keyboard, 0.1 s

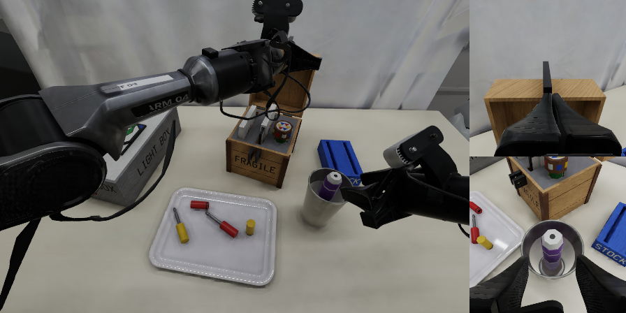R 220 320 232, -41 67 62, 84 1 55, 47. L 111 202 502, 38 26 89, 92 1 -39, 0. Camera 492, 1 73 68, 100 -1 0

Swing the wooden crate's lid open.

-
